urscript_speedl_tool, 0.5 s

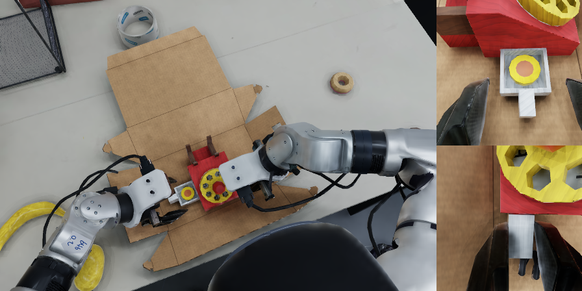R 51 658 172, -39 91 -16, -39 -1 92, 16. L -74 646 149, 71 63 32, 40 2 -92, 55. Camera 674, 0 93 36, 100 0 0

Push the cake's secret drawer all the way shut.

speedl(in_tool([0.000, 0.000, 0.000, 0.00, 0.00, 0.00]), a=5) # right
rq_move(255) # right
speedl(in_tool([-0.026, 0.001, -0.013, 0.00, 0.11, -0.02]), a=5) # left
rq_move(80) # left
